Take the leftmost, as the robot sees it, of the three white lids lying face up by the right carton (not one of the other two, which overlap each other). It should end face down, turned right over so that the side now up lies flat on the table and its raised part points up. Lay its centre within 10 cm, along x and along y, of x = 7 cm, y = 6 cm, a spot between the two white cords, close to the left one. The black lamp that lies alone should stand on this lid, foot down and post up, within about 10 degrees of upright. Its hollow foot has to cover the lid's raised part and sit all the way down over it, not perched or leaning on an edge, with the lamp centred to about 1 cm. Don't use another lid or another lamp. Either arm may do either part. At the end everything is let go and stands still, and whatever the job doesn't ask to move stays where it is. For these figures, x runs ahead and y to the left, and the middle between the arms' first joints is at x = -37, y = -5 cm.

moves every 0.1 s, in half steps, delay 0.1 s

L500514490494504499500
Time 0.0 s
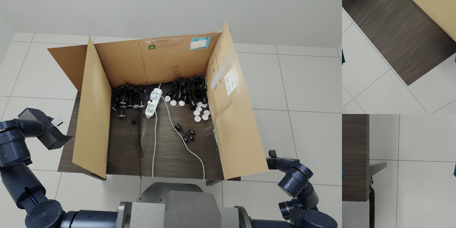C567 R621767302499595532600501499092e652747248 L392711321501595532570522433092e348688281

R504498501 L502530480485510495500
R504498501 L500554457474518489500e465504445
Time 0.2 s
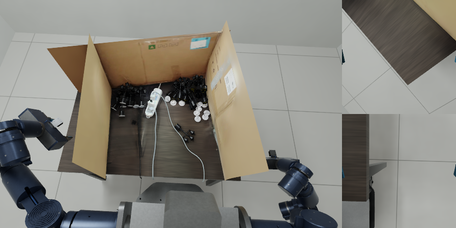C567 R621767302499595532600501499092e652747248 L391713320502595530569520431092e347689279

L499574437462526485500e455508425
L504582423459526480500
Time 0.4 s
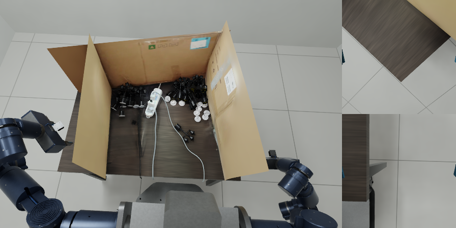C567 R621767302499595532600501499092e652747248 L391717317507597523565513425092e345690276

L509586414458524474500
L515582409456520472500
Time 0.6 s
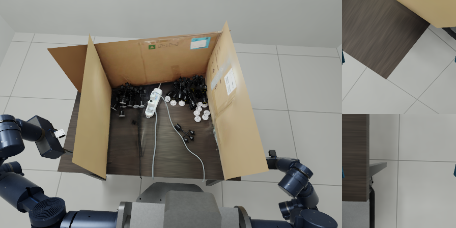C567 R621767302499595532600501499092e652747248 L392728306518598503555492417092e341694267

L519580406455516469500e492550446
L523574405459514468500e495554440
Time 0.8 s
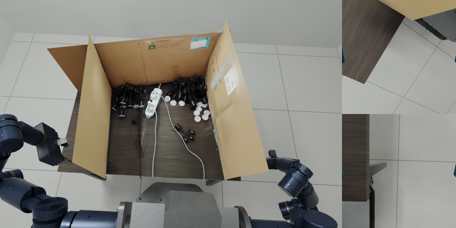C567 R621767302499595532600501499092e652747248 L393734299525596490549478415092e340699263

L526570399459510466500
L533564396460506462500
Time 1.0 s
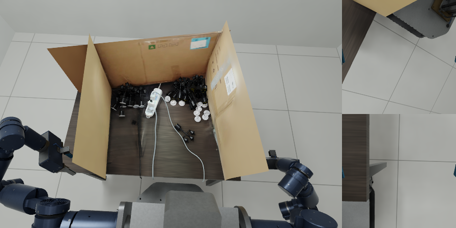C567 R621767302499595532600501499092e652747248 L396744287538588470538456419092e340707256

L539560395460502460500
L550556395463496459500e524572411
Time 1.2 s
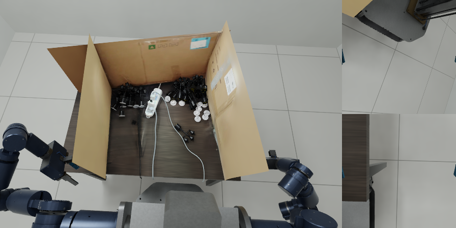C567 R621767302499595532600501499092e652747248 L400751276549576458529440425092e343717249

L557552397467490457500e528562399
L570548407471484458500
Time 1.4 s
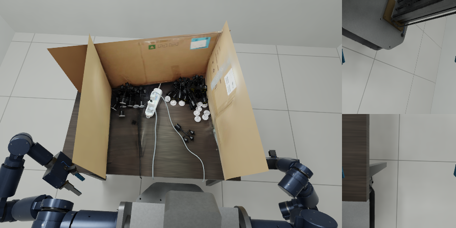C567 R621767302499595532600501499092e652747248 L406757265560562450519427434092e346725239

L585544414475480457500
L602538431483472458500
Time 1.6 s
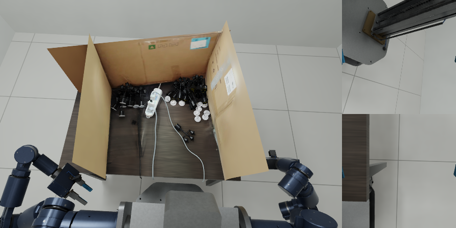C567 R621767302499595532600501499092e652747248 L414762255572546448510419443092e351733228

L617534448487466461500
L622528476494464464500
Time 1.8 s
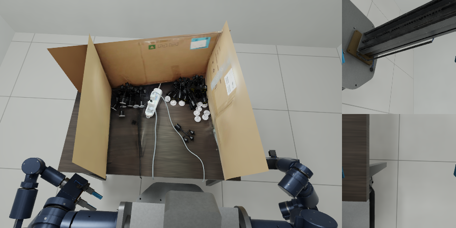C567 R621767302499595532600501499092e652747248 L426766249584531455504415447092e360740216

L629524493500462467500
L631520518509460473500
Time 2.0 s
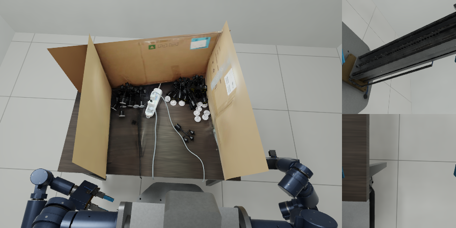C567 R621767302499595532600501499092e652747248 L439769247593520468500415448092e372745205

L628516535514460478500
L621512550519462485490
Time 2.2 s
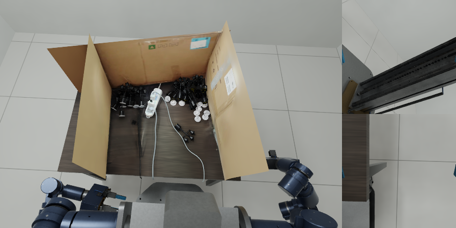C567 R621767302499595532600501499092e652747248 L453771250598512483500418443092e385748197

L617510562525462488490
L611508573528464493492
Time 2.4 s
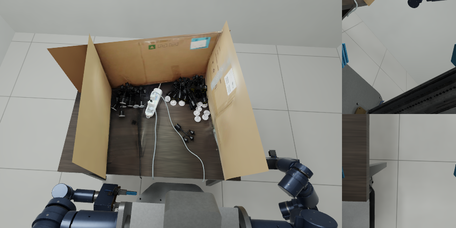C567 R621767302499595532600501499092e652747248 L466772256600508498505423436084e398750193

L605506580527466497494
L600508587526468501493
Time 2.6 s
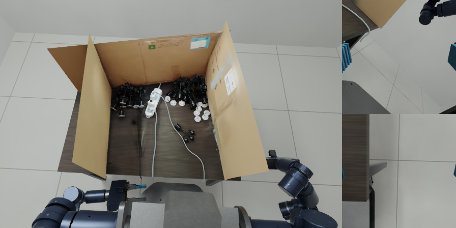C567 R621767302499595532600501499092e652747248 L478773265599506512512431429079e412751191

L595510591524470504494
L590512596523472508492
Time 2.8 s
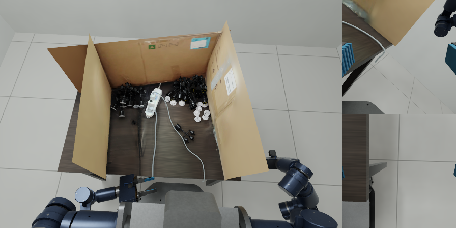C567 R621767302499595532600501499092e652747248 L489774275597505524522439424075e424750191

L586514599520476512493
L581518600518482515492e540512538
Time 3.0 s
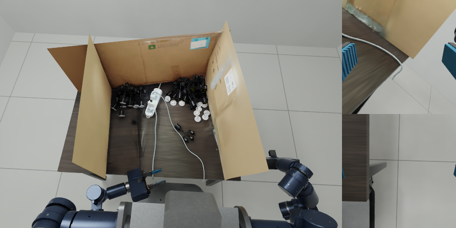C567 R621767302499595532600501499092e652747248 L498775286594506534532447422069e433750194

L579518602515484517494e520520546
L572520605513488519493
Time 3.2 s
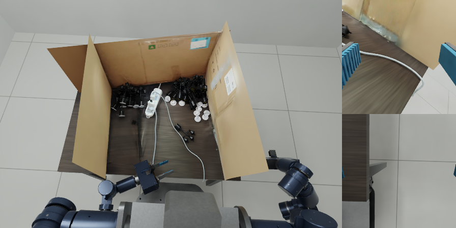C567 R621767302499595532600501499092e652747248 L506777298591509541541454421064e439751199

L570518608513492521494
L567516610512494523492e525520584
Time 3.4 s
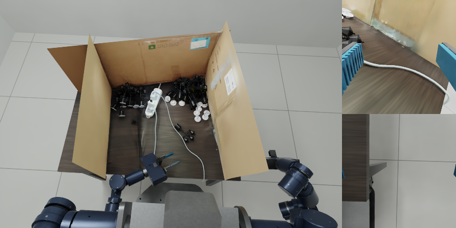C567 R621767302499595532600501499092e652747248 L514779309588514546547462421060e443753206

L565518613510494524493e516518590
L560522615507494528500
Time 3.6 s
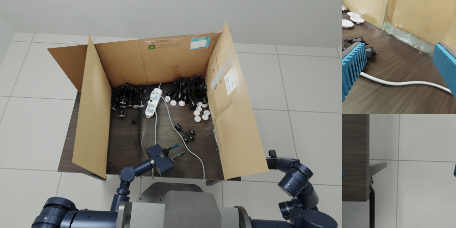C567 R621767302499595532600501499092e652747248 L519781319586518548551466421055e446754213

L556524616505494529500
L555524614502494533500e523492610
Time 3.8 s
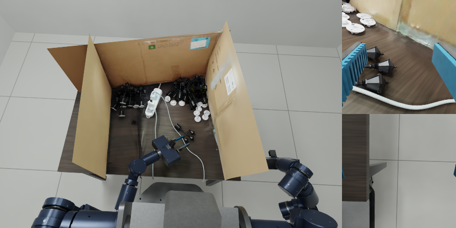C567 R621767302499595532600501499092e652747248 L527784334581528551557476421054e451754227

L550522617503492537500e504492623
L541524599503494537500
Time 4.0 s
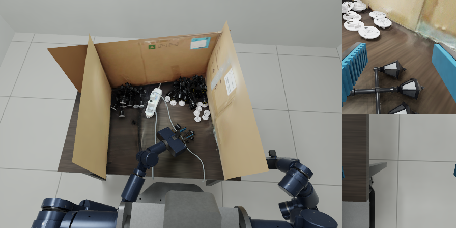C567 R621767302499595532600501499092e652747248 L533787347575538554563483424053e454753239

L529522585504494535500
L520510557504496525500
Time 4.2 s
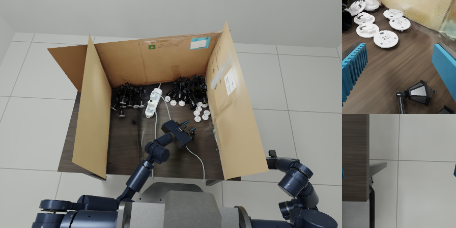C567 R621767302499595532600501499092e652747248 L536790358567548556567492426053e455750250

L510504532505498517500
L506502513503500507500
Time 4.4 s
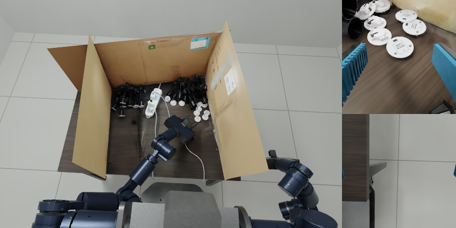C567 R621767302499595532600501499092e652747248 L537790364562552558569498428053e455748257

L502504498
L501506494
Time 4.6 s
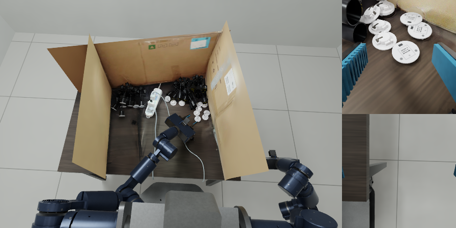C567 R621767302499595532600501499092e652747248 L538790365561553559569501428053e455747259

L503506494
L503506494
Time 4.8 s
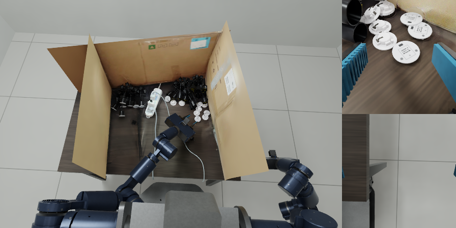C567 R621767302499595532600501499092e652747248 L538790365561553559569501428053e455747259

L503508492
L503504496
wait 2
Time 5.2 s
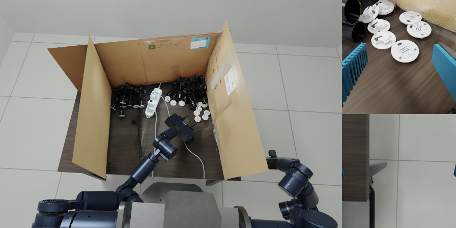C567 R621767302499595532600501499092e652747248 L538790365561553559569501427053e455747259

hold
L513514508500508500500
L525526517500516498500
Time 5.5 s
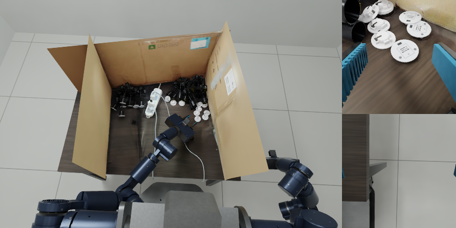C567 R621767302499595532600501499092e652747248 L539791365562553558568501426053e454747260

L534530526500520498500
L539536530500524498500e460440631
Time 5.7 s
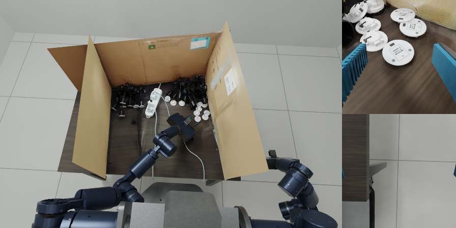C567 R621767302499595532600501499092e652747248 L542795367567553553562500422053e451745269

L530522526500514498500e480438600
L509512526
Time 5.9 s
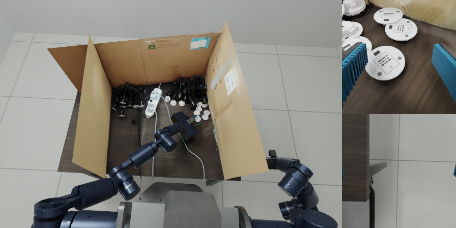C567 R621767302499595532600501499092e652747248 L547799369571552547555500417053e449739280

L510502510
L503496505
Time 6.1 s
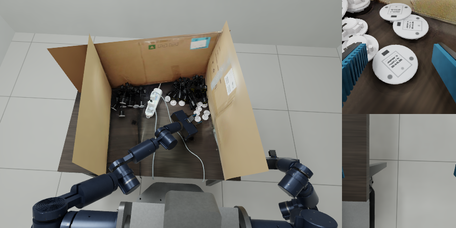C567 R621767302499595532600501499092e652747248 L548800371571552547555500416053e449734285

hold
hold
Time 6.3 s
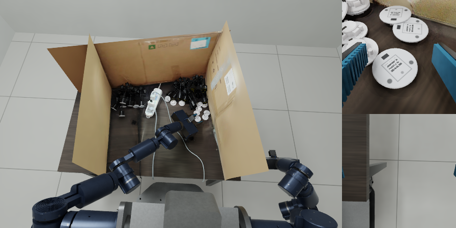C567 R621767302499595532600501499092e652747248 L548800371571552547555500416053e450733286

hold
L500504502
L499508504
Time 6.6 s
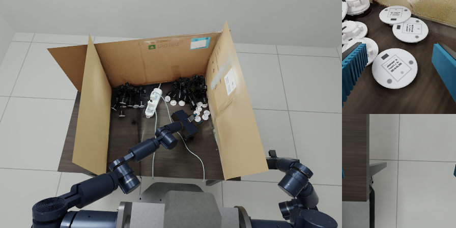C567 R621767302499595532600501499092e652747248 L548800371571552547555500416053e450733286

L499506506
L499508506500498498500
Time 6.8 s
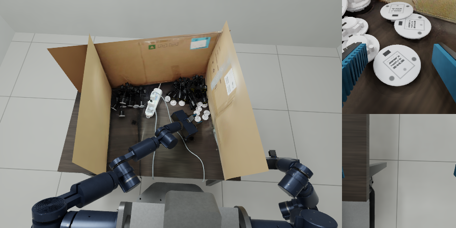C567 R621767302499595532600501499092e652747248 L548801371571552547555500416053e450731287

L499502504
hold
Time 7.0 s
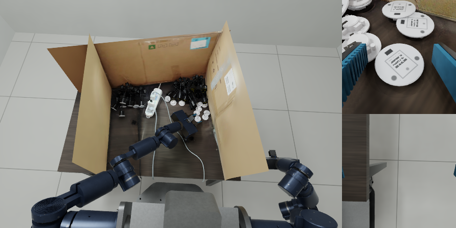C567 R621767302499595532600501499092e652747248 L548802372571552547555500417053e451729289

L500500500500502500473
L500500502502500500473
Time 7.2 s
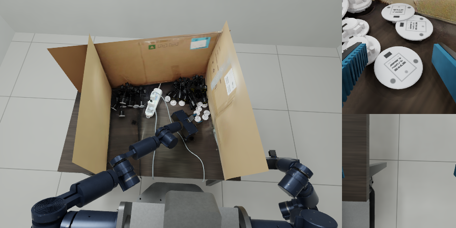C567 R621767302499595532600501499092e652747248 L548801372572551547555500417045e451728289

L500502502500500500491
L500500500500500500491
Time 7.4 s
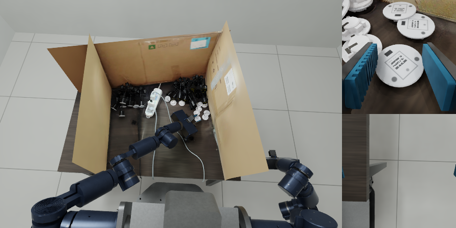C567 R621767302499595532600501499092e652747248 L548802372572551548555500417036e451728290

L500500500500500500491
hold
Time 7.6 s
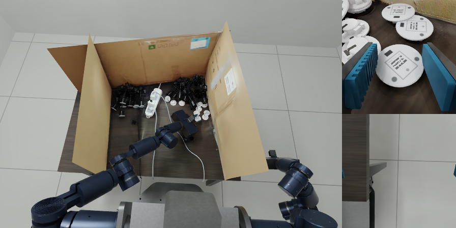C567 R621767302499595532600501499092e652747248 L548801372572551548555500417036e451728290

hold
hold
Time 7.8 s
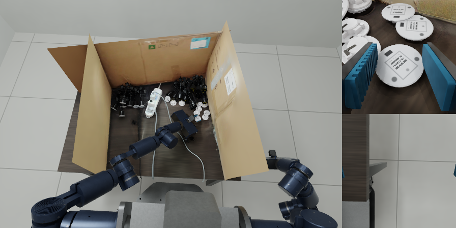C567 R621767302499595532600501499092e652747248 L548801372572551548555500417036e451728290

hold
hold
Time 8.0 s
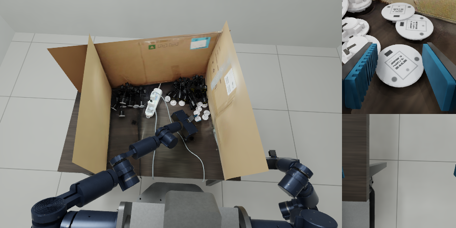C567 R621767302499595532600501499092e652747248 L548801372572551548555500417036e451728290

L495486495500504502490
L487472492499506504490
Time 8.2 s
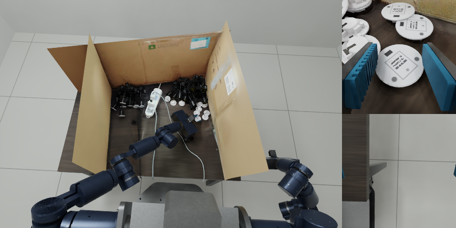C567 R621767302499595532600501499092e652747248 L549800372572551547555500416034e450730289

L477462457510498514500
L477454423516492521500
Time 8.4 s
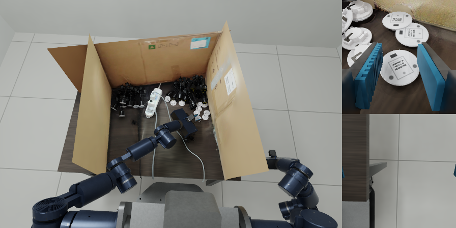C567 R621767302499595532600501499092e652747248 L547796370572552546553503415028e446738283

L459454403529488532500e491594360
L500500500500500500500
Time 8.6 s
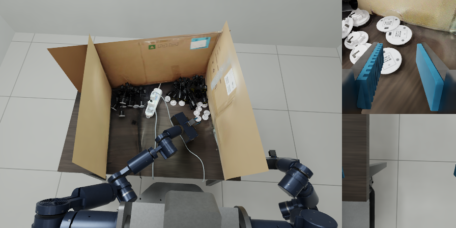C567 R621767302499595532600501499092e652747248 L544790361565554554556515418027e446747272

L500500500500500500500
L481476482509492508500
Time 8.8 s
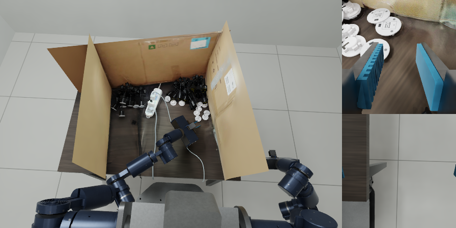C567 R621767302499595532600501499092e652747248 L545791360565555553555515418027e444749269

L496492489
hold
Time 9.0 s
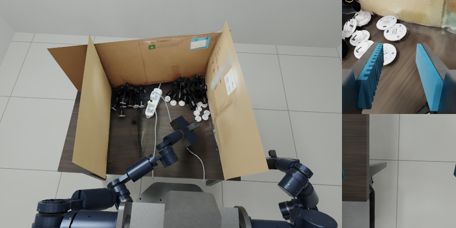C567 R621767302499595532600501499092e652747248 L544788358563554556556519419027e445751266

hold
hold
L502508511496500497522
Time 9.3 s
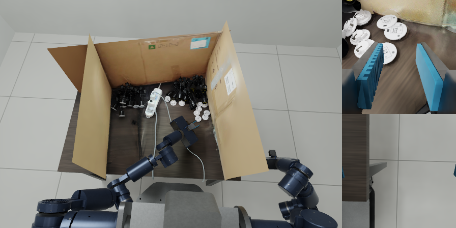C567 R621767302499595532600501499092e652747248 L543788358562554556556519419027e445751266

L502518521493498495522
L505526540486496489506
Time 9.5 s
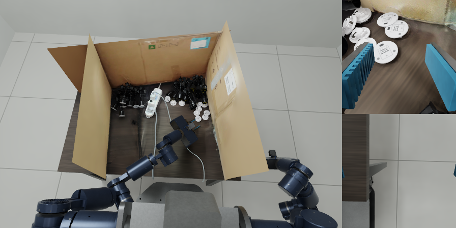C567 R621767302499595532600501499092e652747248 L543790359563555556556518419042e445750267

L507536552481496484500e494456576
L510534547486496487500e500452569
